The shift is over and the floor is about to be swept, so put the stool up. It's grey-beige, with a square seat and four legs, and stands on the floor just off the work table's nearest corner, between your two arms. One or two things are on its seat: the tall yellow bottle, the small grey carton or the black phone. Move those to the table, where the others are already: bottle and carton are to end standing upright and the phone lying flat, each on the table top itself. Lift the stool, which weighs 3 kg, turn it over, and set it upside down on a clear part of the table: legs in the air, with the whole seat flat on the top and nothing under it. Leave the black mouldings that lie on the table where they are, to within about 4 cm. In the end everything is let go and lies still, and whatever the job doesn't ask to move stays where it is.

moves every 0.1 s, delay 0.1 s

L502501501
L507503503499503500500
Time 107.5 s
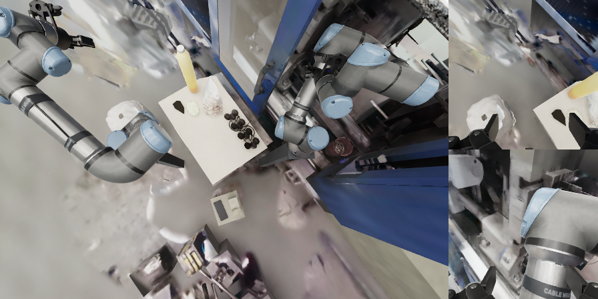C580 R599667366518554582598490485088 L351670388501588548600497503088

L516506506498507500500
L527510509496512501500
L539515513495517501500
L551519515493522502500
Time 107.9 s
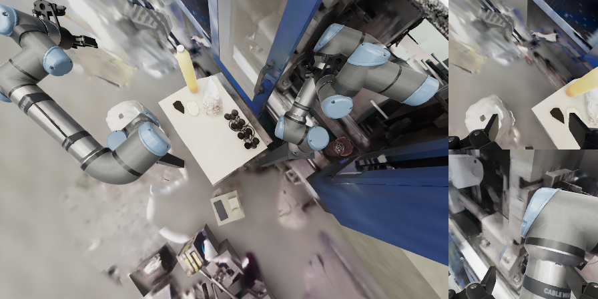C580 R599667366518554582598490485088 L355672390504589546600497496088

L564523516492527503500
L576527515491531504500
L588531513490535505500
L599535508490538506500
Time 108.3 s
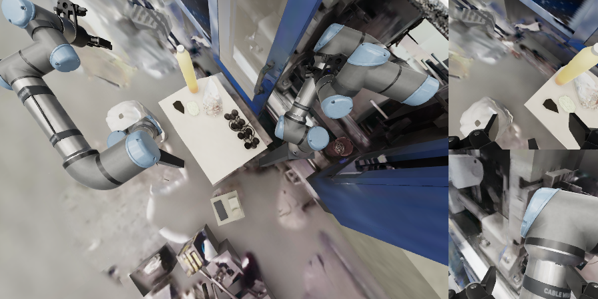C580 R599667366518554582598490485088 L371678394512592538596499474088

L609538502490541508500
L617541494490544509500
L623543484490546510500
L596533485493535508500
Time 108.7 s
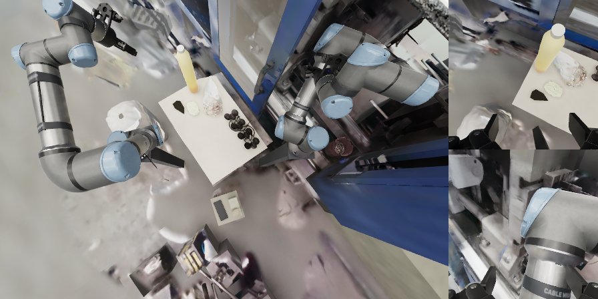C580 R599667366518554582598490485088 L398687394517595525582501442088

L598535476493536509500
L601537467494538510500
L610541455494542511500
L588533461495534509500
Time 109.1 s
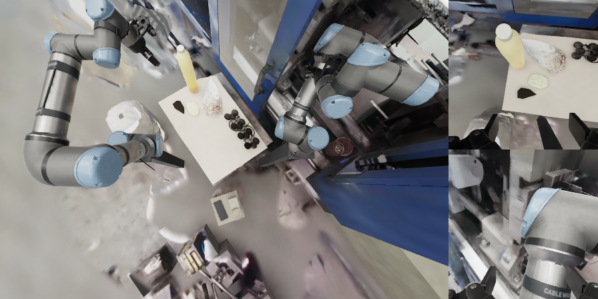C580 R599667366518554582598490485088 L422696388515598514560502420088

L590535452496535510500
L590536443497536511500
L593539431497539512500
L593541421498541512500
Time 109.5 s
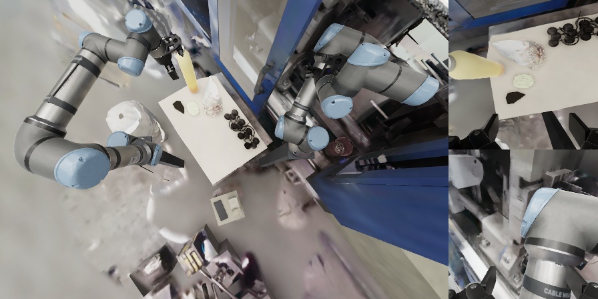C580 R599667366518554582598490485088 L444705376510599506533502405088

L571532437499531509500
L565531434499530509500
L558530433500529509500
L555530429500529509500
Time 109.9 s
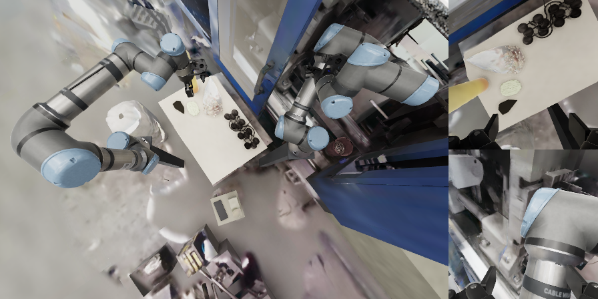C580 R599667366518554582598490485088 L462714359503600503505503400088

L550529429501528508500
L543526435501525507500
L534521445501521506500
L524516459501516504500
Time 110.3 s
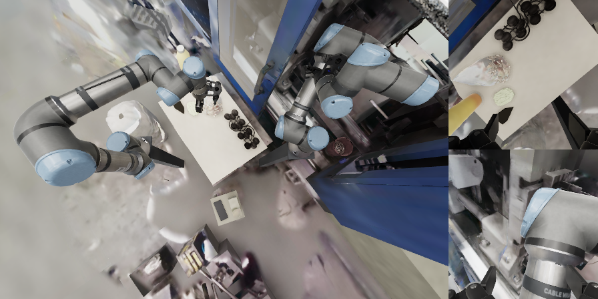C580 R599667366518554582598490485088 L474720343497600503482503402088

L515510474501510503500
L509506485500506502500
L505503493500503501500
L503501497
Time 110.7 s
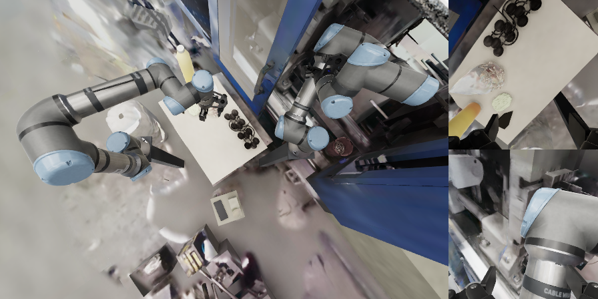C580 R599667366518554582598490485088 L478723336495600504474502403088

hold
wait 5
L503501499
L514506496500503500500
L532513491500506500500
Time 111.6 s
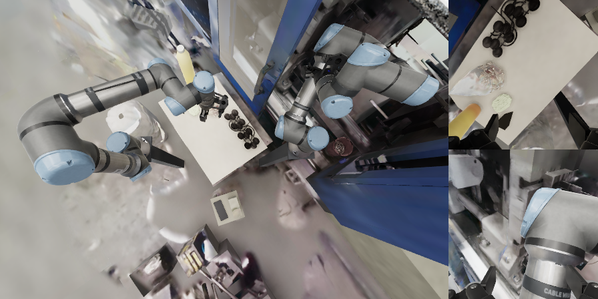C580 R599667366518554582598490485088 L478723336494600504473502404088

L553523483500510499500
L575535472499514499500
L595550457499517499500
L611566438499521499500
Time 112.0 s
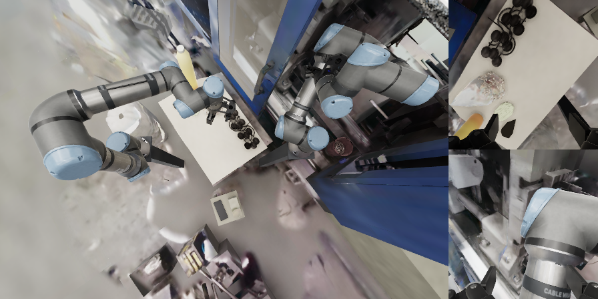C580 R599667366518554582598490485088 L492729332495600504465502407088

L589556446499517499500
L595570429499519499500
L568553445499514499500
L578572423499517499500
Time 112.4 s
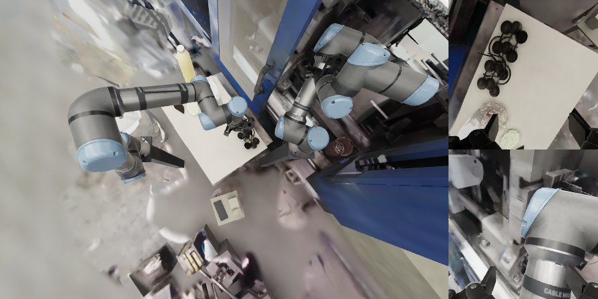C580 R599667366518554582598490485088 L516744317496600504450502413088

L558556439499513499500
L568580411499517499500
L551563429499514499500
L558589400498518499500
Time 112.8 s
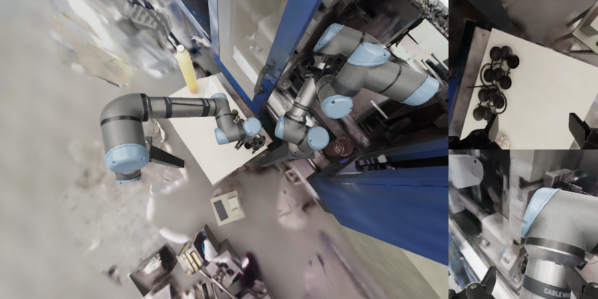C580 R599667366518554582598490485088 L532760300497600504439501420088

L542570420499514499500
L544596390498518500500
L531576414499514500500
L528602384498518500500
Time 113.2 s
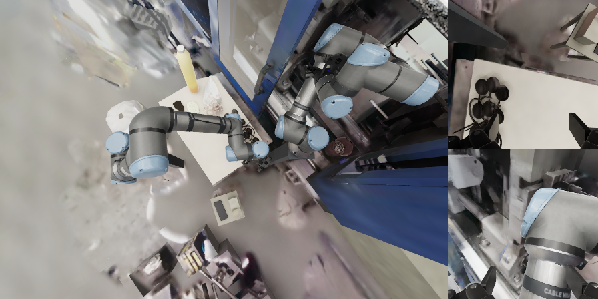C580 R599667366518554582598490485088 L543779278498600503429501429088

L519580410499514500500
L512605383498518500500
L505581409499514500500
L495605385499517499500
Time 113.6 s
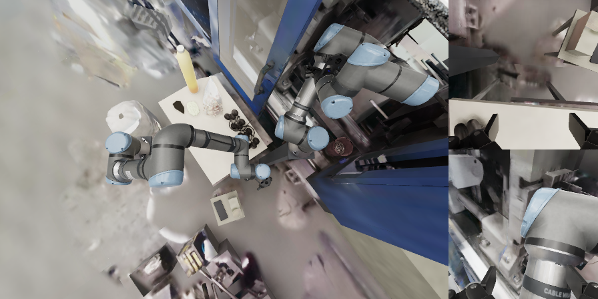C580 R599667366518554582598490485088 L548801253499600502420500440088

L493581412499513499500
L481602392499516500500
L482578418499512500500
L469596403499515500500
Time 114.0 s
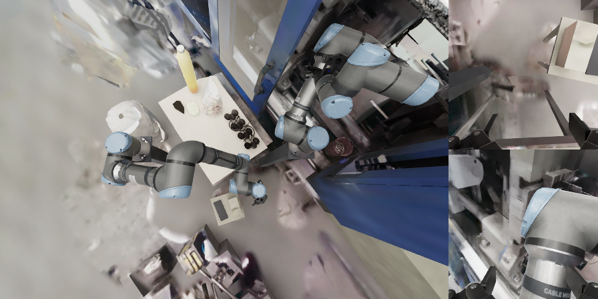C580 R599667366518554582598490485088 L546823229499600501413500450088

L474573427499511500500
L462587416499513500500
L453593413498514500500
L460575431499511500500
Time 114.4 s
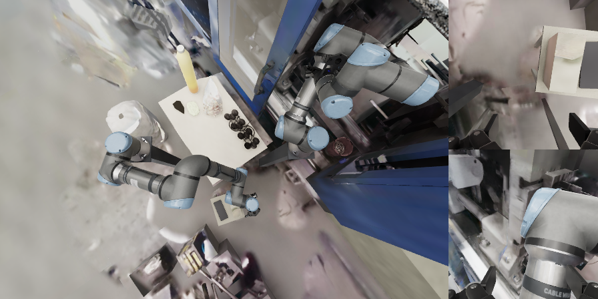C580 R599667366518554582598490485088 L538843209499600501408500460088

L456575433499511500500
L458566444499510500500
L465554455499508500500
L475538469499505500500
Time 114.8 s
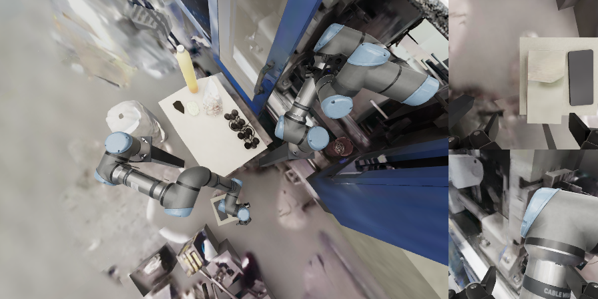C580 R599667366518554582598490485088 L528861194499600500405499468088

L484523482499503500500
L492512491
L496506496
L498503498
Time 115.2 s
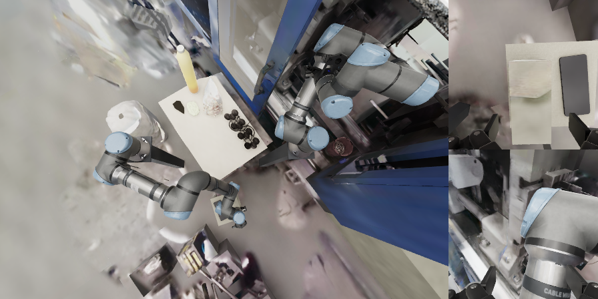C580 R599667366518554582598490485088 L525866189499600499404499471088

hold
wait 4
L500505502
L501511503
L501514504501499500500
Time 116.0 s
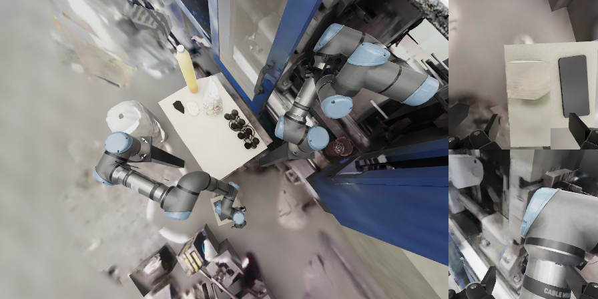C580 R599667366518554582598490485088 L524867189499600499404499471088

L501518504
L502520505
L502519505
L502520504
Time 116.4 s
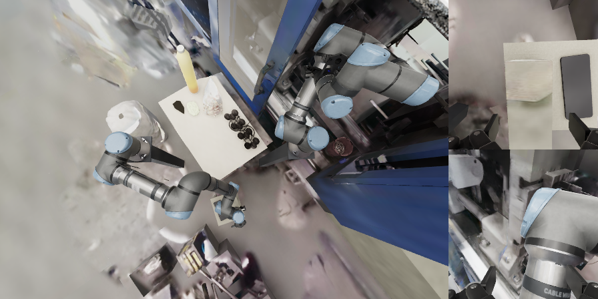C580 R599667366518554582598490485088 L524872190499600499404499470088

L501521504
L501520503
L501521502
L501522502
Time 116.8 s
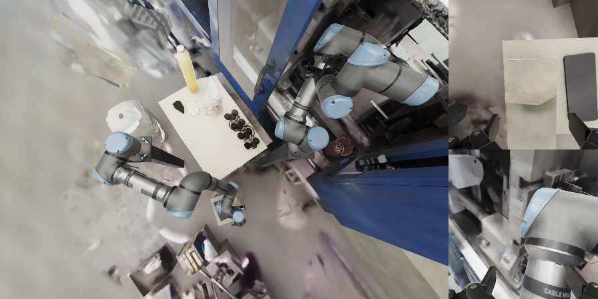C580 R599667366518554582598490485088 L524877190499600500405499470088

L501520502
L501521502
L501521502
L501519501
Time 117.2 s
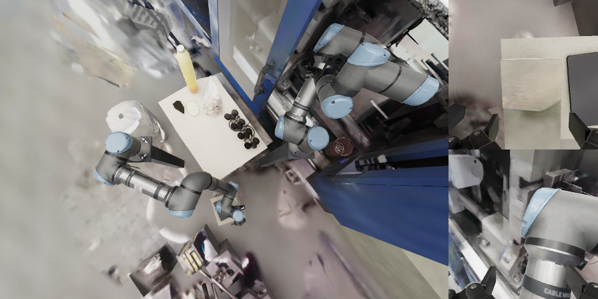C580 R599667366518554582598490485088 L524882190499600500405499470088

L501517501
L501515501
L501513501
L501510501
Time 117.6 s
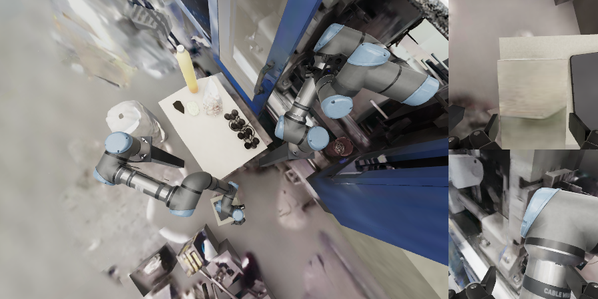C580 R599667366518554582598490485088 L525886190499600500405499470088

L501507501
L501504502
L501502502
L501501502
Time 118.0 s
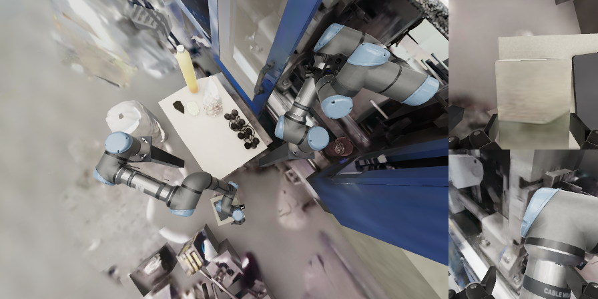C580 R599667366518554582598490485088 L525888190499600500405499470088

L501501502500500500460
L500500501500500500460
L500500501500500500460
hold
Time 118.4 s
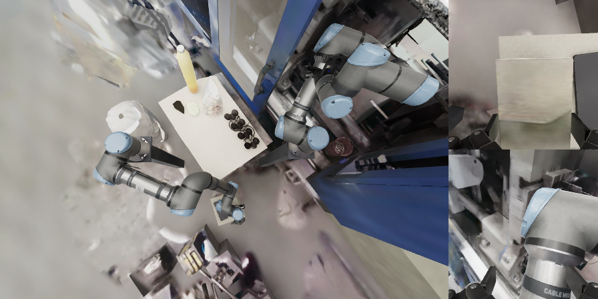C580 R599667366518554582598490485088 L525888190499600500405499470073

L500500500500500500460
L498497501500500500460
L498497500500500501460
L498497500500500500460
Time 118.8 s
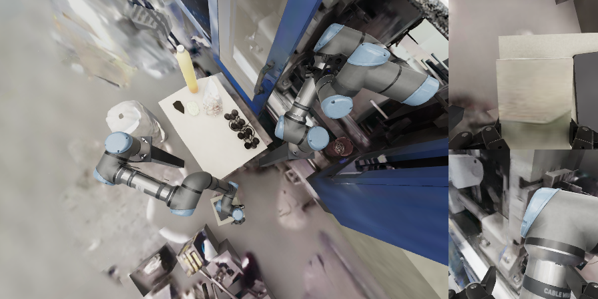C580 R599667366518554582598490485088 L524888191499600500405499470071

L499497500
L500497499
L501497499
L501497499
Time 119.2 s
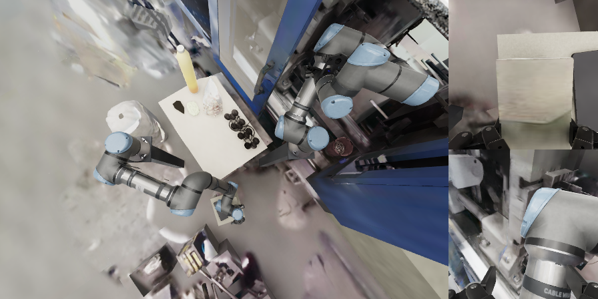C580 R599667366518554582598490485088 L524888191499600500405499470071

L501474499
L501450499
L500429501
L499416502
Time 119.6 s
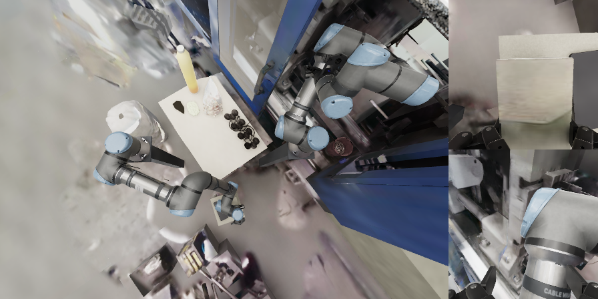C580 R599667366518554582598490485088 L524881191499600500405499470071

L496409506
L496429506
L495428509
L492427513
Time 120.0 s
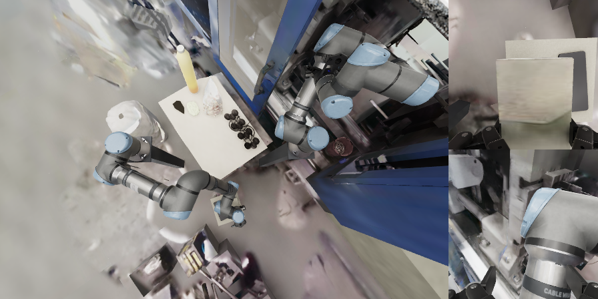C580 R599667366518554582598490485088 L523861192499600500405499470071

L490420516
L487414522
L489433519
L487432522
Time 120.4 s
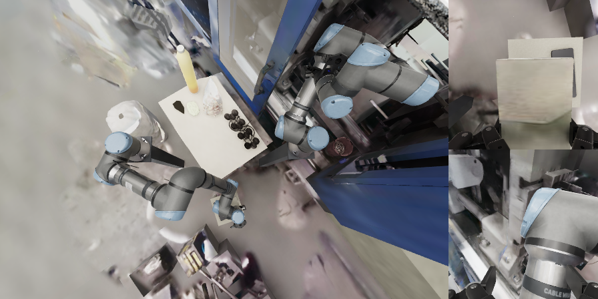C580 R599667366518554582598490485088 L521842196499600500405499470071

L484432527
L481427533
L477423539
L473422544
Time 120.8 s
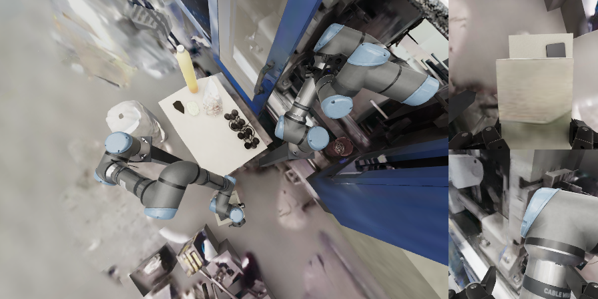C580 R599667366518554582598490485088 L517825202499600500405499470071

L478441535
L476443539
L474444542
L471440549
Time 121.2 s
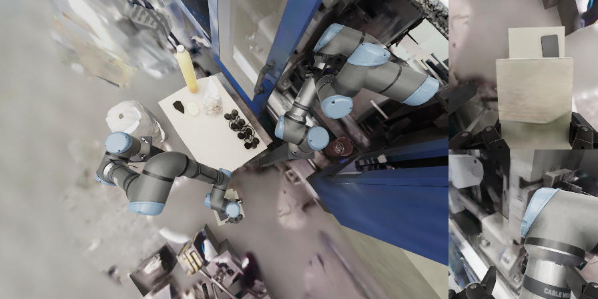C580 R599667366518554582598490485088 L511809212499600500405499470071

L467437554
L465437559
L472453546
L471454548
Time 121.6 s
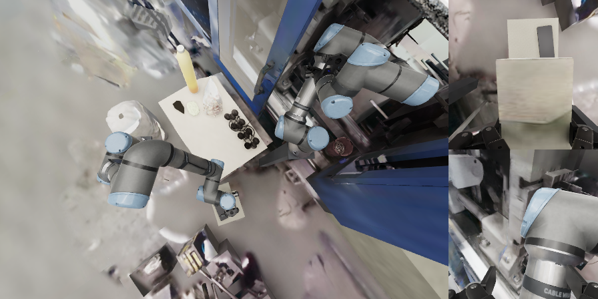C580 R599667366518554582598490485088 L504794225500600500405499470071

L479468534
L485478524
L491487514
L496494507
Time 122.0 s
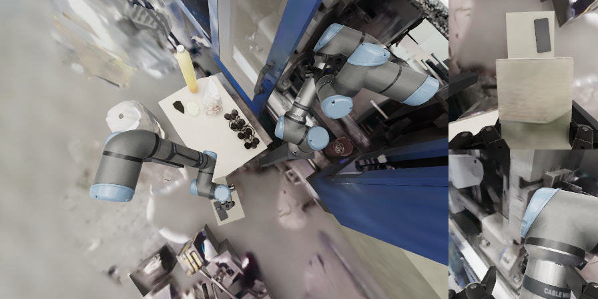C580 R599667366518554582598490485088 L499787233500600500405499470071

L498498503
hold
L501502498
L502503497
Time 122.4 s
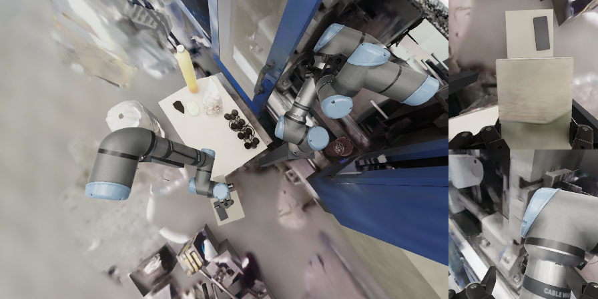C580 R599667366518554582598490485088 L498786234499600500405499470071

L502503497
L502503497
L501502498
hold
hold
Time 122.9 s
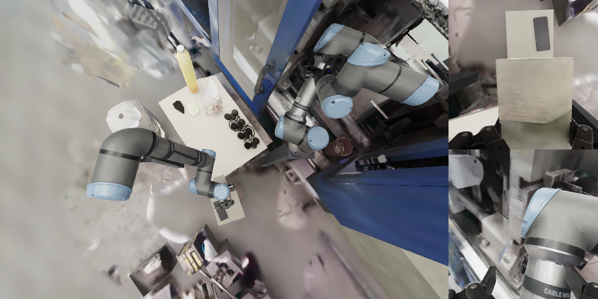C580 R599667366518554582598490485088 L498786233499600500405499470071

hold
L500502511500498501490
L498509540500495501490
L493519580500491501490
L481529623499486501490
L482524607499488501490
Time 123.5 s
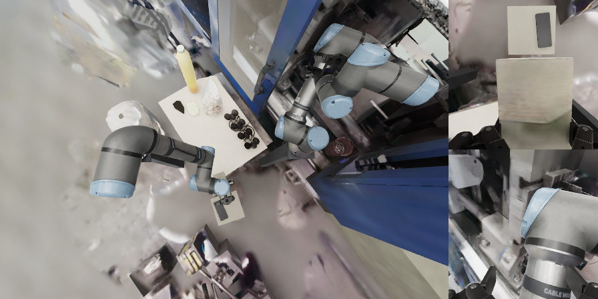C580 R599667366518554582598490485088 L498790245499600499406498466071

L466527627499485500490
L471519594499489500490
L454522609499486500490
L438522615498484500490
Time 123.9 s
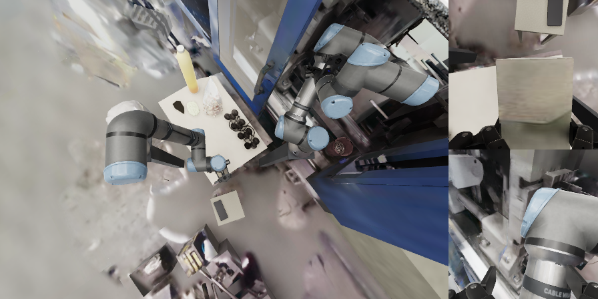C580 R599667366518554582598490485088 L491796273498600498411498455071

L447517593498486500490
L437515590498485500490
L438512575499486500490
L445509560499489500490
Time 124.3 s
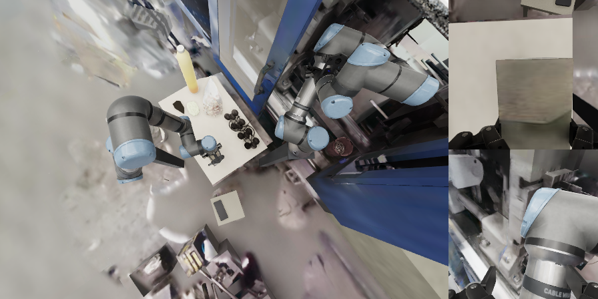C580 R599667366518554582598490485088 L477801296498600496417497445071

L460505541499492500490
L474503524500495500490
L486501512
L493500506
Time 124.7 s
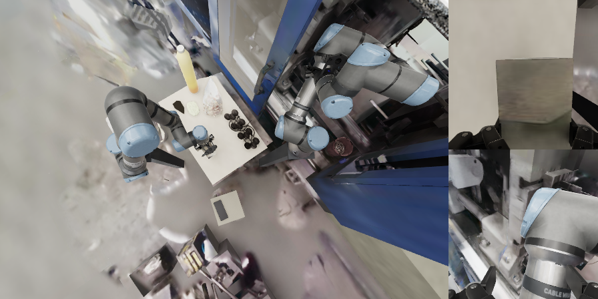C580 R599667366518554582598490485088 L468802306499600496421496439071

L496499503
L498499502
L499499501
hold
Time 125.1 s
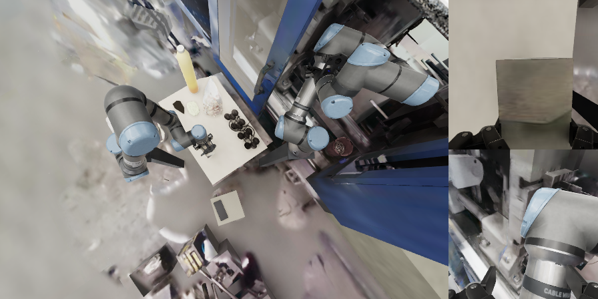C580 R599667366518554582598490485088 L467802306499600496421497439071

hold
L498501506500499500490
L493506521500496500490
L484513543500492499490
L472520567500487500490
L456527587501482500490
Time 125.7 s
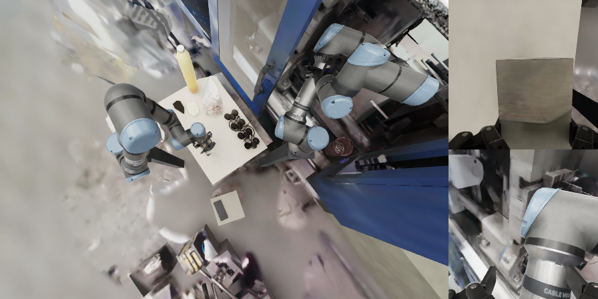C580 R599667366518554582598490485088 L465804313499600497424497435071

L440531600501478500490
L425534605501476500490
L438527580501481500490
L430526574501481500490
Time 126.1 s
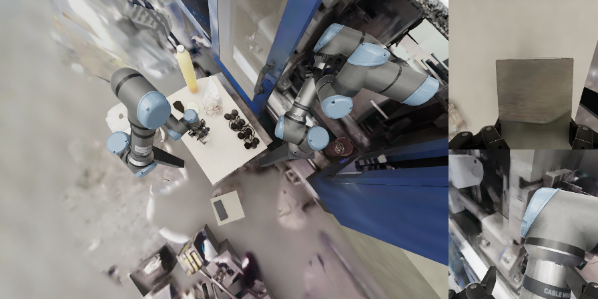C580 R599667366518554582598490485088 L451811337500600498437498423071

L427524565501481500490
L423523560501481501490
L427520550501482501490
L441515536500486501490
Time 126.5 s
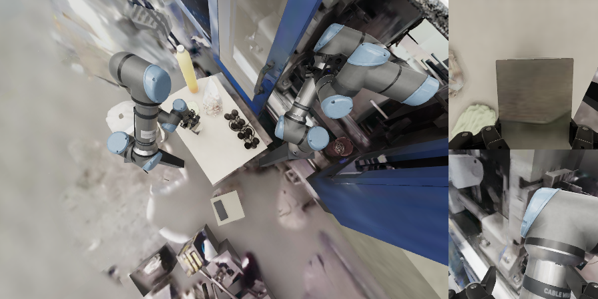C580 R599667366518554582598490485088 L434816353500600499449499414071

L460510522500490500490
L476507512500494500490
L488504505500497500490
L494503502
